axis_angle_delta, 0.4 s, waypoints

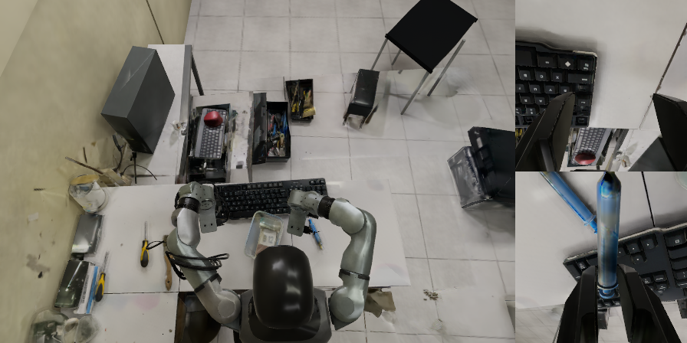R 293 -99 110, 4 -23 -97, 39 90 -20, 13. L 308 233 109, 2 12 -99, -16 98 12, 59. Camera 15 49 1096, 40 1 -91, -2 -100 -2

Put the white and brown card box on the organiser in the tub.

right position: -4.9 15.7 1.1; rotation: 0.54 -0.70 0.47 15.3; gripper: 0.0
left position: 0.0 0.0 0.0; rotation: 0.76 -0.57 0.30 0.1; gripper: 5.8
